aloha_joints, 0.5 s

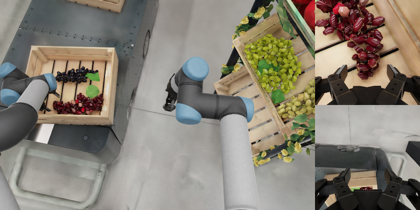R joints -175 -75 95 -112 -74 93, 566 0 821, 1 28 -96, -100 -4 -2, 65. L joints -152 -38 82 -116 -111 134, 547 584 520, -10 -45 -89, -97 23 -1, 75. Camera 168 -42 1788, 35 7 -93, 20 -98 0
[-2.661, -0.667, 1.434, -2.017, -1.937, 2.339, 0.88, -3.053, -1.309, 1.661, -1.955, -1.294, 1.615, 0.76]

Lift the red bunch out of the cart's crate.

[-2.669, -0.652, 1.445, -2.034, -1.939, 2.336, 0.88, -3.047, -1.314, 1.671, -1.971, -1.299, 1.743, 0.76]
